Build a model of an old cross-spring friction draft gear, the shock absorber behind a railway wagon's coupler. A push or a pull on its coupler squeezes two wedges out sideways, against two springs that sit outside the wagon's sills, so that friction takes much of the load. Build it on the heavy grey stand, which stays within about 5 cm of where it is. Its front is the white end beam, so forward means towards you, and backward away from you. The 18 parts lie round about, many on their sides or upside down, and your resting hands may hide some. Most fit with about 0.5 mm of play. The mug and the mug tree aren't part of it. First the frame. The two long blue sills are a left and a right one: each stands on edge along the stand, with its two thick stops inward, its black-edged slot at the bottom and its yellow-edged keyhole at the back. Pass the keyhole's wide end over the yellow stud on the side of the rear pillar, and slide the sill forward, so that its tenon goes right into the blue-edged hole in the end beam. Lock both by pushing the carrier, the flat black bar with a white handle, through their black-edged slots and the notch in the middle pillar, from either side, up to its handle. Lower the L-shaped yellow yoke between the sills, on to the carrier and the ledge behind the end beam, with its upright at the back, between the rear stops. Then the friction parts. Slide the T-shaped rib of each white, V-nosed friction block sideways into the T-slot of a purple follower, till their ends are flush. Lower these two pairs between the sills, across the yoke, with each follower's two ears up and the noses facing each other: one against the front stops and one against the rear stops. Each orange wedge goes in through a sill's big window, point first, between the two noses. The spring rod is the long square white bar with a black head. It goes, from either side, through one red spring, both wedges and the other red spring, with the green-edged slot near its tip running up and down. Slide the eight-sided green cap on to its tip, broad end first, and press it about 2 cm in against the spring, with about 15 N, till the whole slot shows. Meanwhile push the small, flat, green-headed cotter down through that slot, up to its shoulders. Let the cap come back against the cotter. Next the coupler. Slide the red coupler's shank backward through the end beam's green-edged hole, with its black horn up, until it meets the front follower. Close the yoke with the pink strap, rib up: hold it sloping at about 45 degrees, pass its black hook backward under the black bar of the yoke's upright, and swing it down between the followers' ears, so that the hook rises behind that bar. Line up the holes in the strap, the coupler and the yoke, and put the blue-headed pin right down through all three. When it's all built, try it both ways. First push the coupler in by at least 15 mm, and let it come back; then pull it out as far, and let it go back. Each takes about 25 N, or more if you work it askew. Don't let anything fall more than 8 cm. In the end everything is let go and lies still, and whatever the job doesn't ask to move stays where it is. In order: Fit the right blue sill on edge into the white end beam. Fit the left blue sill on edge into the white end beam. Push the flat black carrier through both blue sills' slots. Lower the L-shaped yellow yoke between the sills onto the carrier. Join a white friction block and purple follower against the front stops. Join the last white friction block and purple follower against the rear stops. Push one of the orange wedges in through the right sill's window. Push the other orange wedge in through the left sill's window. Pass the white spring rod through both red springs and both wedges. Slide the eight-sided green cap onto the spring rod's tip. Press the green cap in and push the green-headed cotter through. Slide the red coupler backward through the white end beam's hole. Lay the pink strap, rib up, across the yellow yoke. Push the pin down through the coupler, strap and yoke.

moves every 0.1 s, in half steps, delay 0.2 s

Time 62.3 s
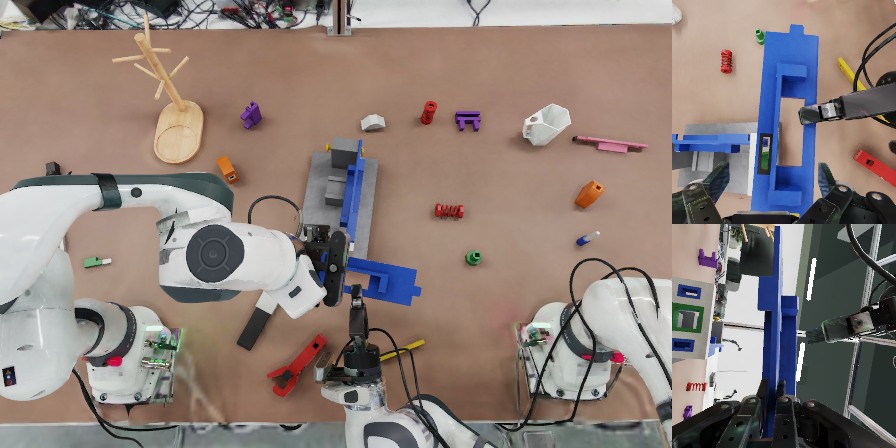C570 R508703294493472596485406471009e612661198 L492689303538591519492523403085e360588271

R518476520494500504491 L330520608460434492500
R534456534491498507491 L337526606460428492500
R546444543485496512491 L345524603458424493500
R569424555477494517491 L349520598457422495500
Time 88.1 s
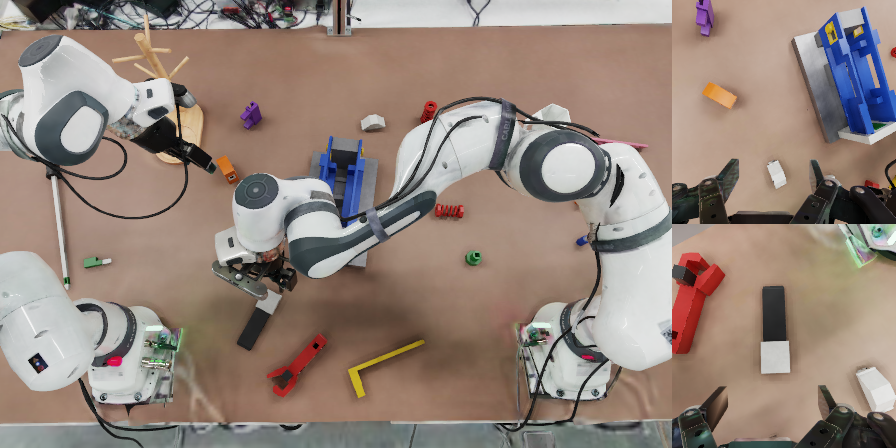C570 R456731301489597480411500546084e581643331 L425693357535594500583469454070e341594262

R499590478
R496592475
R494584476
R494564483
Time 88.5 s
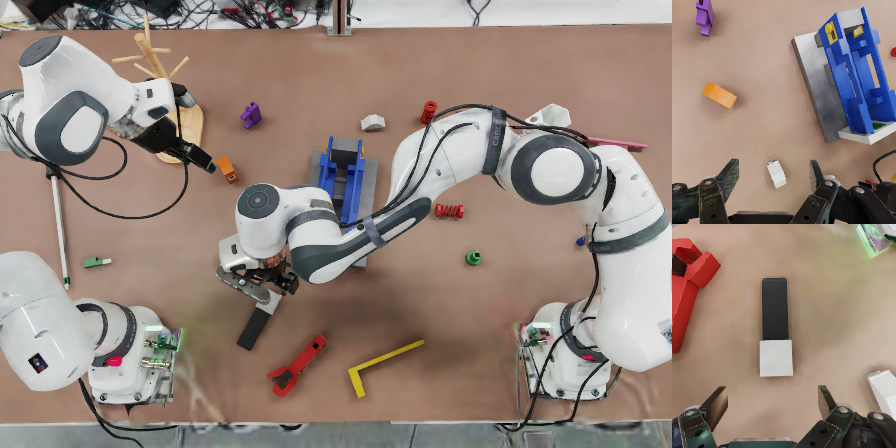C570 R457742300490598481411500545084e579647331 L425693357535594500583469454070e341594262

R491548490
R491534495
R491528497
R492524497
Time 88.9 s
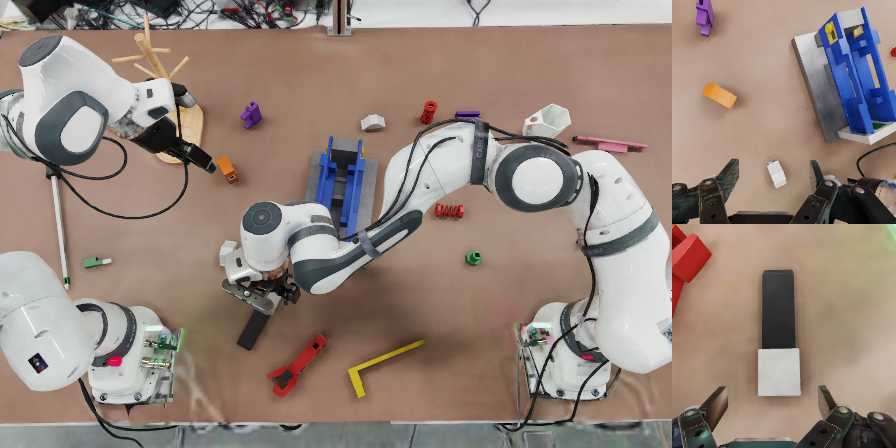C570 R457751297491597480410501544084e576651330 L425693357535594500583469454070e341594262

R492522497
R492520497
R494520498
R494518498
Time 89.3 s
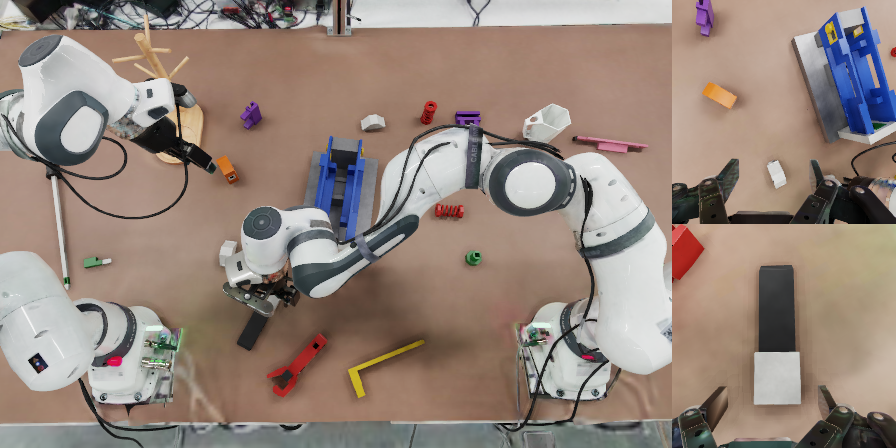C570 R456755296491597480410500544084e575654329 L425693357535594500583469454070e341594262

R494516498
R496510500502500501495
R496506500502500501495
R496502500502500501490
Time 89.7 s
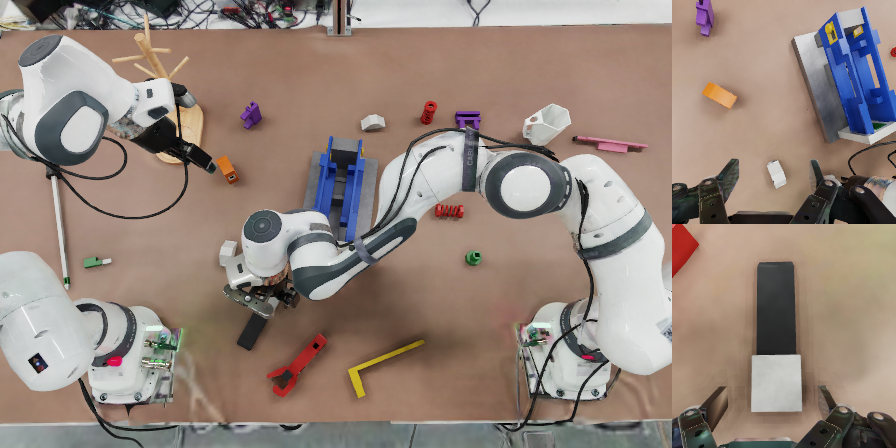C570 R456757296491597480410500544084e574655329 L425693357535594500583469454070e341594262

R496502500502500501495
R497500501500500500490
R497500501500500500495
R497500503500500500490
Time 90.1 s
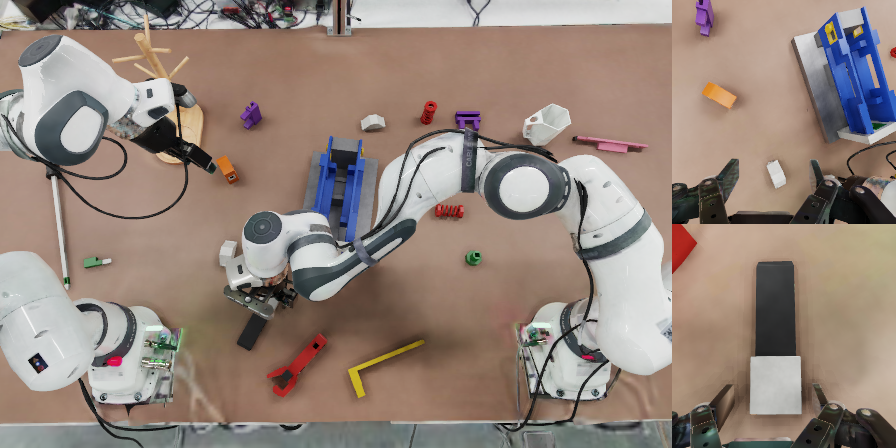C570 R456758295490597480410500544074e574655329 L425693357535594500583469454070e341594262

R497498501500500500494
R499500502500500500460
R500500500500500500460
R500500500500500500460
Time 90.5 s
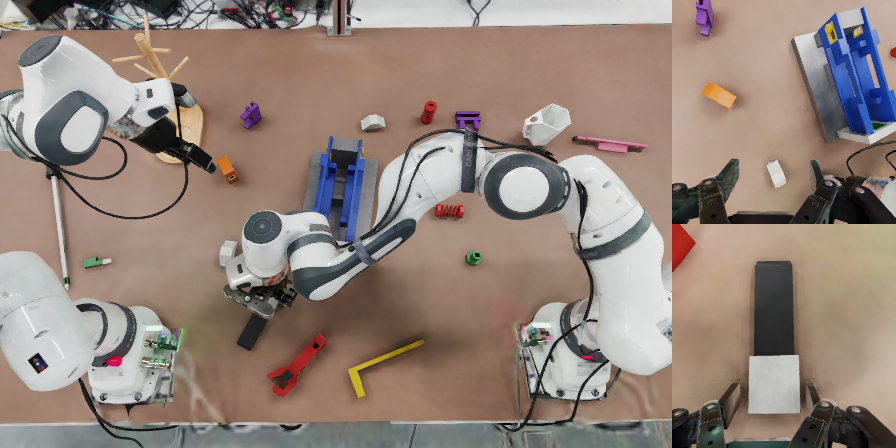C570 R455758296490597480410500544063e574655329 L425693357535594500583469454070e341594262

R500500500500500500460
R500500500500500500460
R500500500500500500460
hold
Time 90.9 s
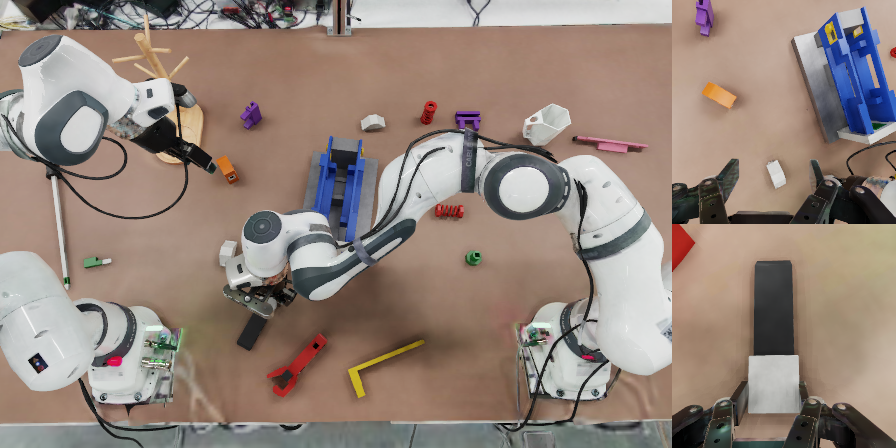C570 R455758296490597480410500544048e574655329 L425693357535594500583469454070e341594262

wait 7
R502482501
R503466499
R503440499
R505412498
R529380491501506498490
R557358489502512494490
R598346483503518492490
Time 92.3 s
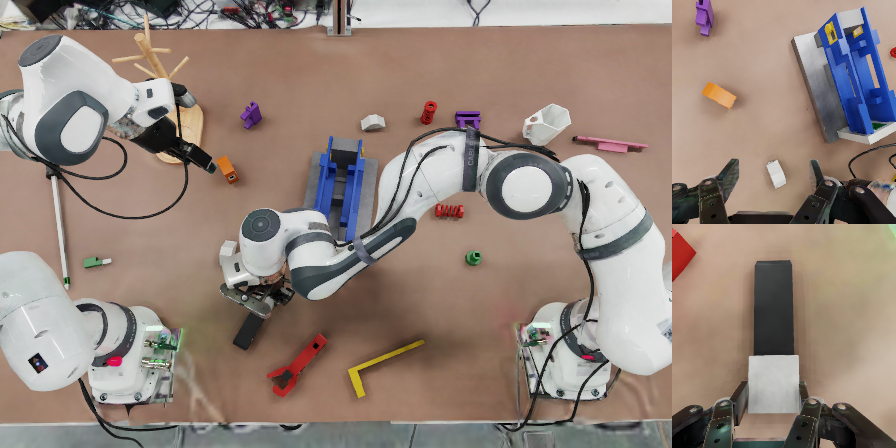C570 R453753296488597480411498545048e575652329 L425693357535594500583469454070e341594262

R632344478503524491490
R659352478505528491490
R676362479506532489490
R687378490508534490490
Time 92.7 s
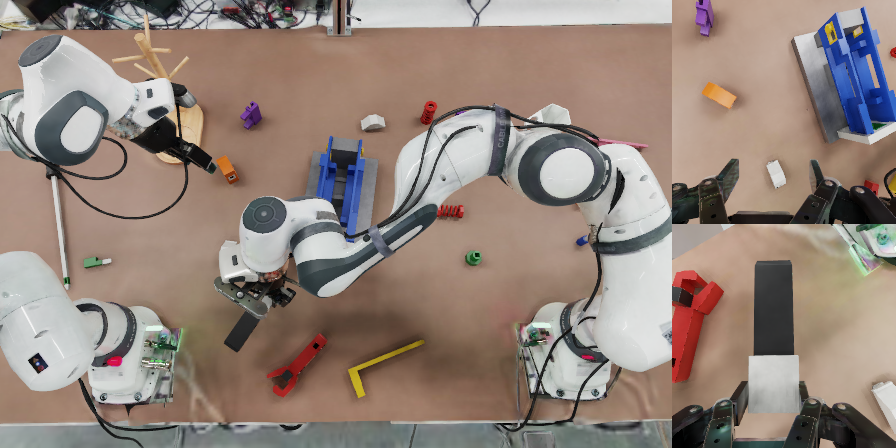C570 R458732292485597480416499554048e582639330 L425693357535594500583469454070e341594262

R690392499509538493490
R695414520508540495490
R699432537510544495490
R703456557510546495490
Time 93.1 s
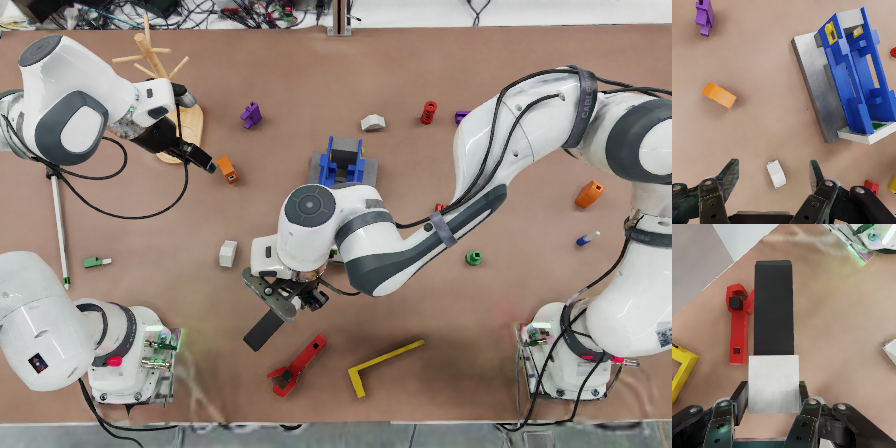C570 R478712290485597482426501567048e602619332 L425693357535594500583469454070e341594262

R699472567508548495490
R693490577508548496490
R682500579504548500490
R670510584502548501490
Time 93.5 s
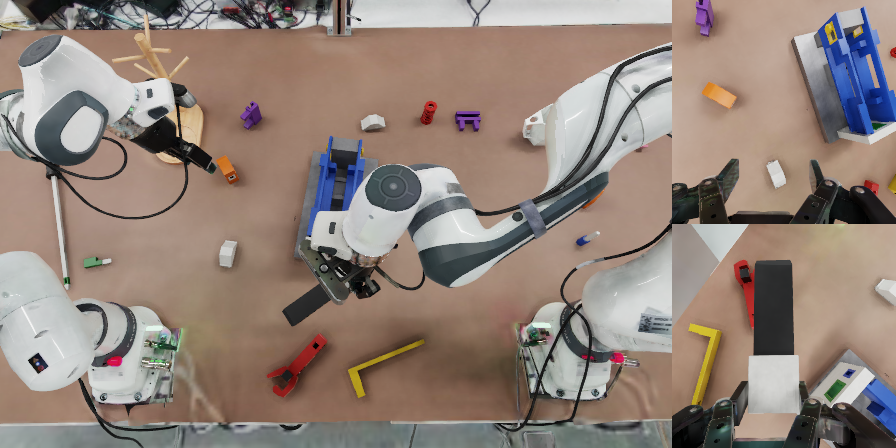C570 R504702298483598488443500582048e629606329 L425693357535594500583469454070e341594262

R660512586500546504490
R648518590499544508490
R638522593498544510490
R621538600500542513490
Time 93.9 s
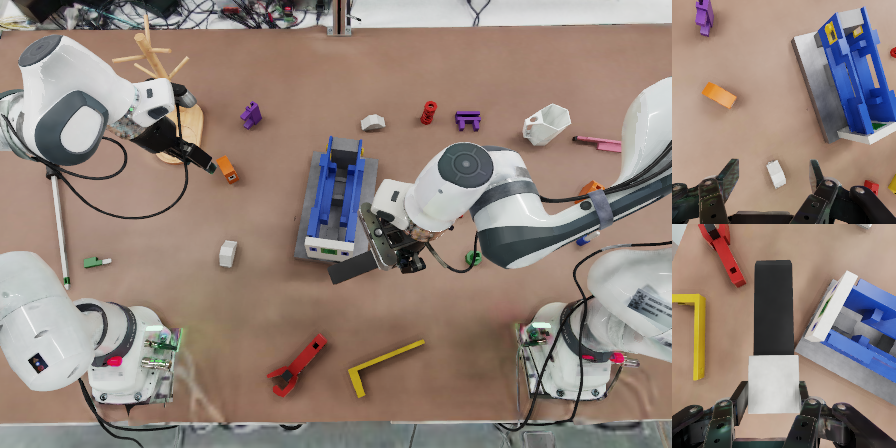C570 R529705313483598495465499594048e654604323 L425693357535594500583469454070e341594262

R606550605500540513490
R582572609500538511490e571530479
R561588612501536509490e527514495
R540602613500534506490
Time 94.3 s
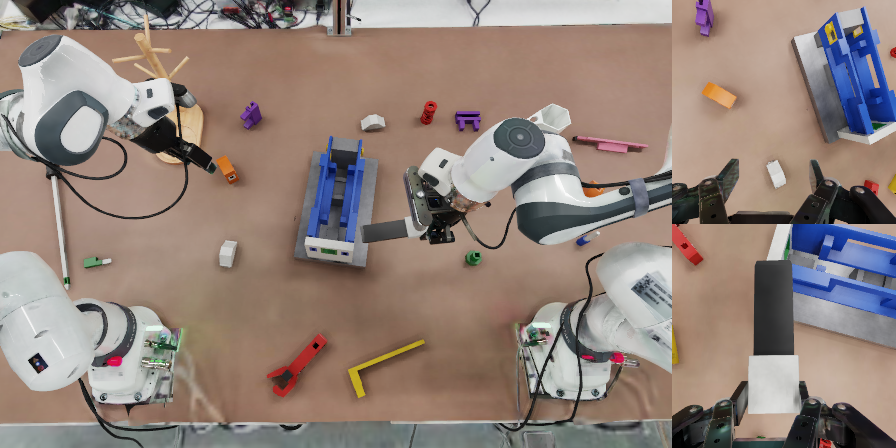C570 R547712331479598498487499599048e673610320 L425693357535594500583469454070e341594262

R524608613500530504490
R509602610504526501490
R495592607508520496490
R474566582511514493490
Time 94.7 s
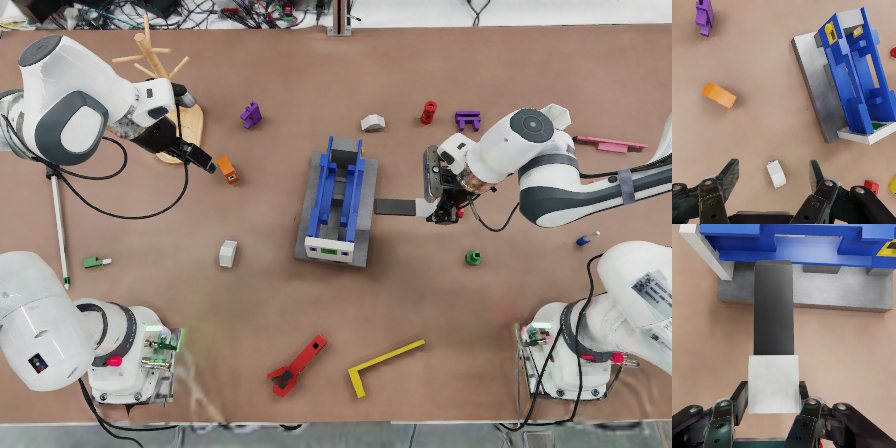C570 R555727347472596497504504600048e676614322 L425693357535594500583469454070e341594262

R457546559513508494490
R452526538513504494490
R457514525512500496490
R474504518510500495490
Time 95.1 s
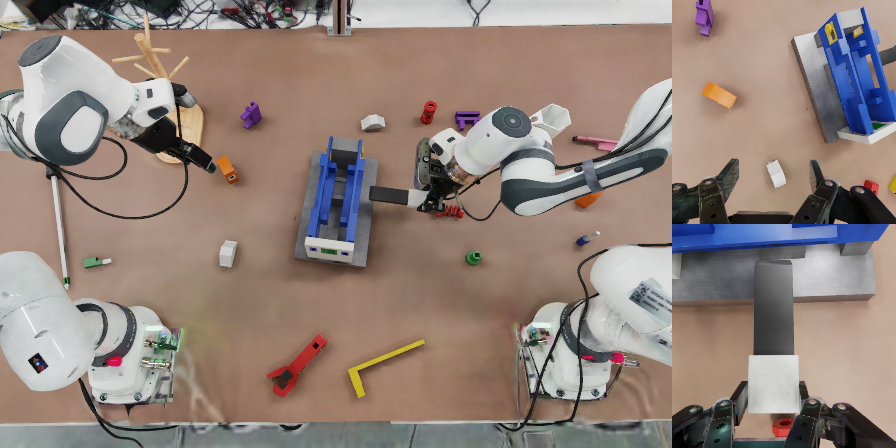C570 R551739357472596498512505599048e666616331 L425693357535594500583469454070e341594262

R490498516510500497490
R501494513510500497490
R507494509510500497490
R508494507510500497490
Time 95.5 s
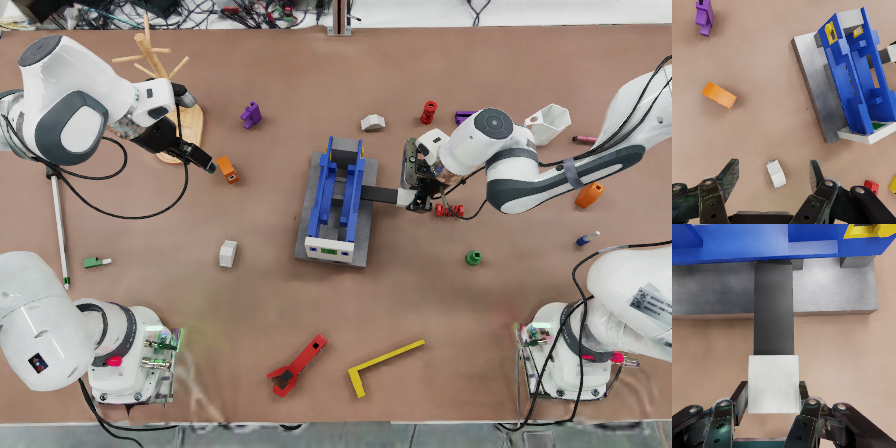C570 R546741359473596499513504599048e660617335 L425693357535594500583469454070e341594262

R508494507510500497490
R507494505507500498490
R508496501
R506496496
